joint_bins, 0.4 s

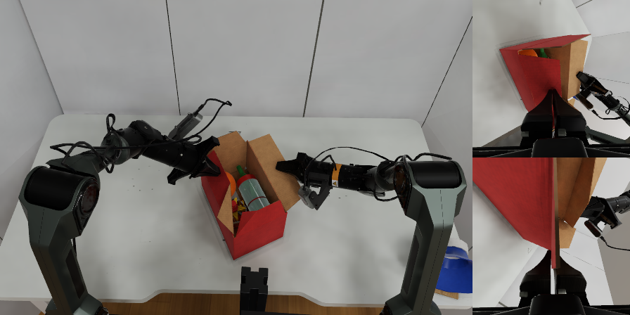R joints 2 117 -53 -76 -62 -78, 395 -94 137, 37 88 -28, -17 37 92, 3. L joints -12 106 -66 -56 47 7, 363 74 164, 17 -68 -71, 19 -69 70, 0. Camera -235 9 980, 62 1 -79, 2 -100 0

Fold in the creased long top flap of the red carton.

128 128 128 128 128 128 0 121 140 127 117 117 137 0
